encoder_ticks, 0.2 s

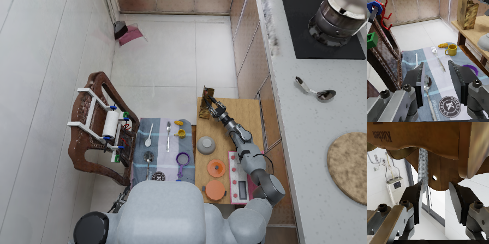R joints -29 60 -19 45 -118 -32 40, 691 -141 279, 72 67 16, -69 72 9, 33. L joints 152 -70 -34 -136 -6 -26 -3, 181 195 329, 91 -19 -37, -21 -98 0, 28. Camera 28 -34 1420, 41 2 -91, 5 -100 1
1720,2728,1831,2562,701,1679,2498,33,3782,1255,1665,505,1977,1753,2018,28

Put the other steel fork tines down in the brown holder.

1720,2728,1831,2562,701,1679,2498,35,3782,1255,1665,505,1977,1753,2018,28
